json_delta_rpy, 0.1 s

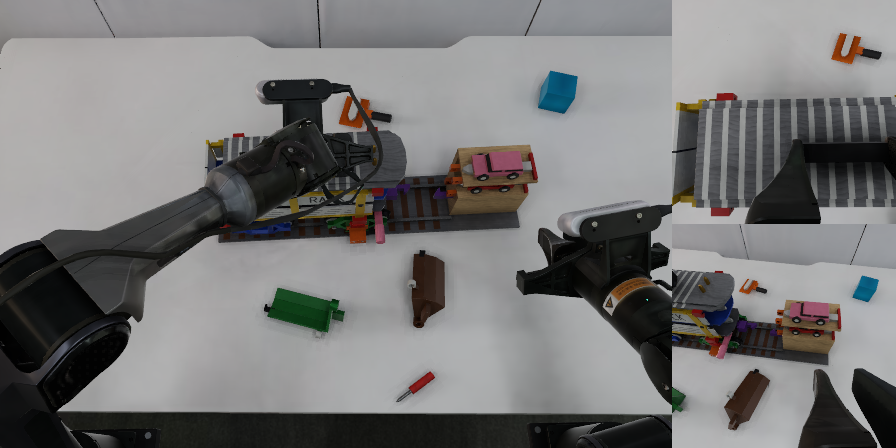R 242 -262 235, 75 15 -64, 19 -98 -1, 24. L 385 41 187, 50 2 -86, 4 -100 -1, 64. Camera 11 5 845, 38 0 -92, -2 -100 -1

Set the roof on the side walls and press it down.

{"right": {"grip": 0.23}, "left": {"position": {"x": -0.1, "y": 0.0, "z": -1.7}, "grip": 0.23}}
